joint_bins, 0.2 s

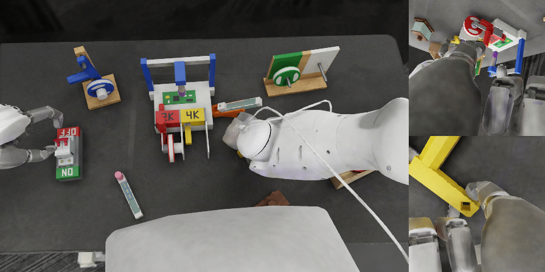R joints 103 -9 -65 88 -77 0 -19, 443 -81 14, 1 -30 -95, -86 -48 14, 19, tips -38 -80 197, -36 -106 195, -16 -72 106, 1 -77 95, 21 -84 84. L joints 80 -93 -11 108 -94 -3 18, 403 314 229, 18 -37 -91, 95 -15 26, 34, tips -46 74 198, -44 117 198, -17 71 106, 1 78 96, 18 81 87. Camera 158 26 840, 37 0 -93, -1 -100 0

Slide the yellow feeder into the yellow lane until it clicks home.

128 128 128 130 128 127 126 15 128 128 128 128 128 128 128 128 128 128 128 128 128 128 128 128 128 128 128 128 128 128 91 128 128 128 128 128 128 128 128 128 128 128 128 128 128 128
